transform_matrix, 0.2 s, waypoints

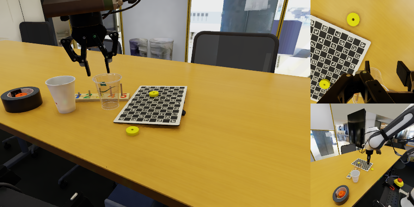R 435 -27 166, 5 -8 -100, -54 84 -9, 48. Camera -6 -369 332, 83 34 -44, 37 -93 -1
matrix: -0.841 -0.538 0.050 0.435 -0.541 0.838 -0.077 -0.027 0.000 -0.092 -0.996 0.166; gripper: 0.048

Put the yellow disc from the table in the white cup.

matrix: -0.877 -0.480 0.018 0.422 -0.480 0.877 -0.022 -0.100 -0.005 -0.028 -1.000 0.135; gripper: 0.047
